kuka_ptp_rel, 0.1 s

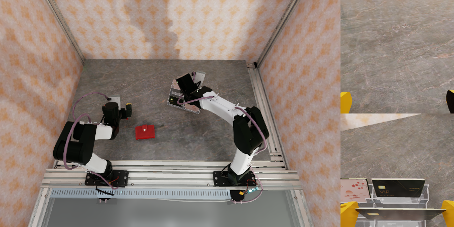R joints 36 102 77 -27 41 39, 423 -130 164, 76 -25 -60, -31 -95 1, 84. L joints -4 87 22 37 -11 -5, 372 289 64, 88 9 -47, 8 -100 -3, 93. Camera -165 1 938, 49 0 -87, 1 -100 0

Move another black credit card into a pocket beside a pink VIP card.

R: PTP_REL {A1 -0.04, A2 0.04, A3 -0.98, A4 1.21, A5 -0.23, A6 -0.14}
R: GRIP(81.8)
